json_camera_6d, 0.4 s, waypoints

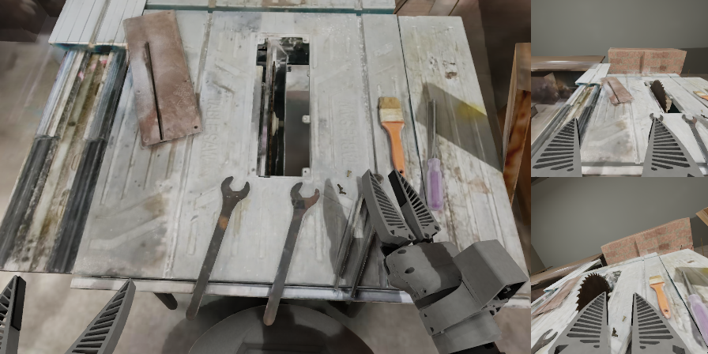R 183 5 496, -22 -80 56, 93 -1 36, 42. L -223 129 367, 3 -70 71, 100 2 -1, 119. Camera 551, -1 -39 -92
{"right": {"position": [0.183, 0.005, 0.496], "rotation": [0.278, -0.599, -0.751, 0.935, -0.011, 0.355], "gripper": 0.042}, "left": {"position": [-0.223, 0.129, 0.367], "rotation": [0.007, -0.715, -0.699, 1.000, 0.024, -0.014], "gripper": 0.119}}

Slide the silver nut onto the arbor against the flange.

{"right": {"position": [0.246, 0.075, 0.502], "rotation": [-0.053, -0.573, -0.818, 0.906, -0.372, 0.202], "gripper": 0.043}, "left": {"position": [-0.223, 0.129, 0.367], "rotation": [0.007, -0.715, -0.699, 1.000, 0.024, -0.014], "gripper": 0.119}}
